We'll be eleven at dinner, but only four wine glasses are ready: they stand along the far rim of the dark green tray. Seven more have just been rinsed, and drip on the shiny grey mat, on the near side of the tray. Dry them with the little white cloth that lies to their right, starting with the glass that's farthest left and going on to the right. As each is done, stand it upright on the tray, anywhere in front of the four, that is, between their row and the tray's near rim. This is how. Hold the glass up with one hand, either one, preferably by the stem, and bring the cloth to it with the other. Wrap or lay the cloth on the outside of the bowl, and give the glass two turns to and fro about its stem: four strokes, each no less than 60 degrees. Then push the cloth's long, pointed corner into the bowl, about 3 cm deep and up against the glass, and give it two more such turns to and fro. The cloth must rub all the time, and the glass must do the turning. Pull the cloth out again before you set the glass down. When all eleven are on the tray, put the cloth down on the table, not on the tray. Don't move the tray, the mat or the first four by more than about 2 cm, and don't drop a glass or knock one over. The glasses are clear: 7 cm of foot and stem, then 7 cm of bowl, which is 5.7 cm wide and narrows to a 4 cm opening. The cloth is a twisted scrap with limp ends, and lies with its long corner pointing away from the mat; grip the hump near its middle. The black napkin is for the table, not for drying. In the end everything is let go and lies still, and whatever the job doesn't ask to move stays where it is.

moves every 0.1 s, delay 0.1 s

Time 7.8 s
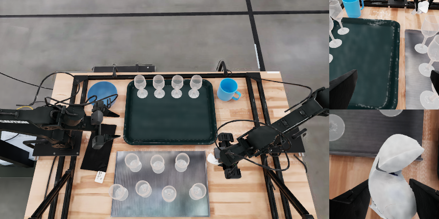C565 R553735306462592495492502600040 L455707334585552510510502401080

R478458510499500521500
R478458510499500521500
R477459510499500520500
R477459510499500520500
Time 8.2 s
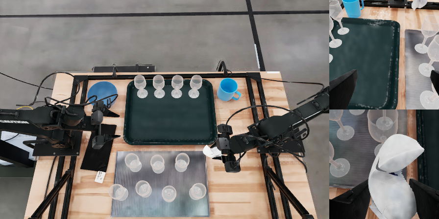C565 R546721309440580493491502600040 L455707334585552510510502401080

R477460511499500520500
R476459511499500520500
R476459511499500520500
R476460511499500520500
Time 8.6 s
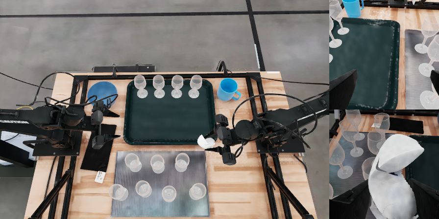C565 R536705313420560492492501600040 L455707334585552510510502401080

R476460512499500520500
R476461512499499521500
R476461512499499521500
R476461512499500520500
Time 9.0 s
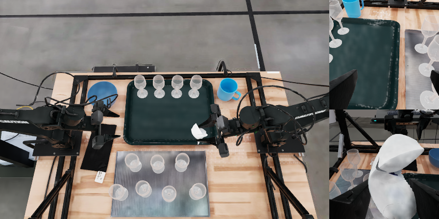C565 R525687318405531490490501600040 L455707334585552510510502401080

R475461512499500520500
R475461511499500520500
R476460512499500520500
R476460512499500520500
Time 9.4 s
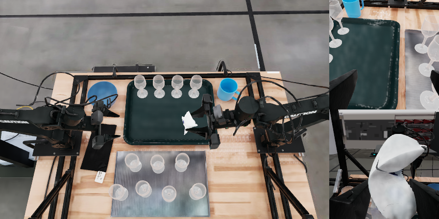C565 R514671322401504490490501599040 L455707334585552510510502401080

R476463512499499520500
R476462512499500521500
R485477508499500512500
R495492503500500504500
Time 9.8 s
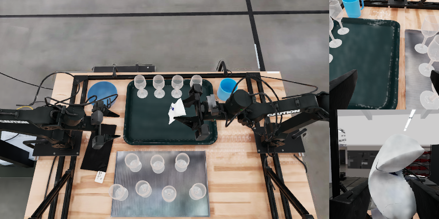C565 R505657327403477490489500599040 L455707334585552510510502401080

hold
hold
hold
hold
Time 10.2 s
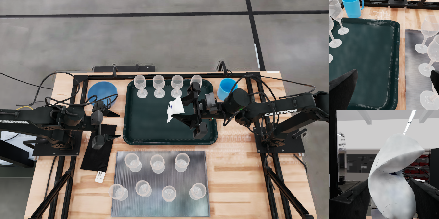C565 R504656327403476490490500599040 L455707334585552510510502401080

hold
L500501498
L501504493499502501500
L502508485499503502500
L502511479499504502500
L501514472498506503500
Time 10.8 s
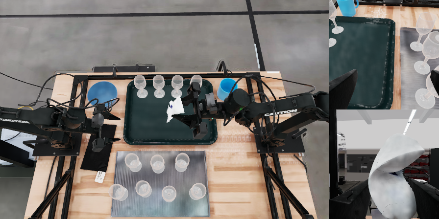C565 R504656327403476490490500599040 L455708331585553507507501400080

L499517467498507504500
L497519461499508504500
L493520458500509503500
L489520457500510502500
